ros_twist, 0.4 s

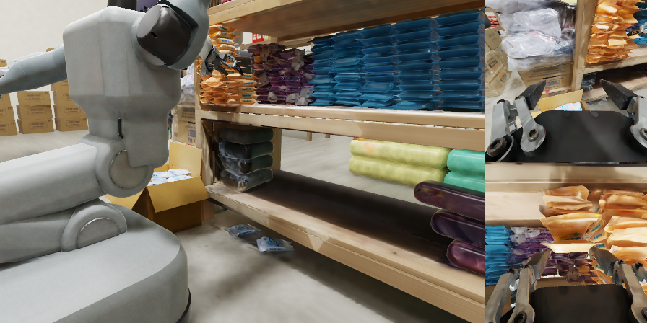R 461 39 694, 86 -4 -50, 5 100 -1, 80. L 299 445 672, 88 -37 -31, -38 -92 2, 101. Camera -402 -795 624, 72 66 -22, 68 -74 0

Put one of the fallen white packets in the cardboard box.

right_twist: {linear: {x: -0.096, y: -0.065, z: 0.066}, angular: {x: 0.02, y: 0.07, z: 0.16}}
right_gripper: {position: 0.081}
left_twist: {linear: {x: 0.000, y: 0.000, z: 0.000}, angular: {x: 0.00, y: 0.00, z: 0.00}}
left_gripper: {position: 0.101}
